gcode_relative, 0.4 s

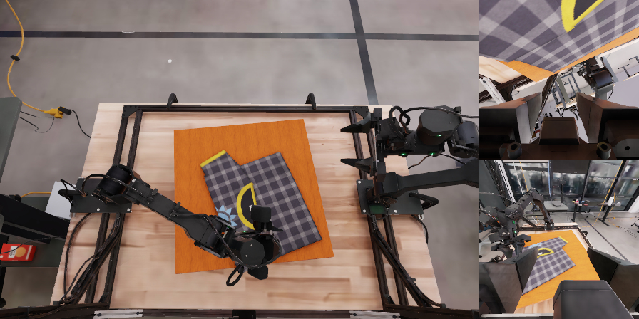R 25 -240 374, 12 94 -33, 99 -13 0, 80. L -170 -89 177, 19 -80 -57, 92 -5 38, 41. Camera -307 19 1024, 41 0 -91, 1 -100 0

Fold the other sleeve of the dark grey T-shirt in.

T2 G91 G1 X20.3 Y12.1 Z-4.3 A8.2 B3.4 C-12.7 S41.7
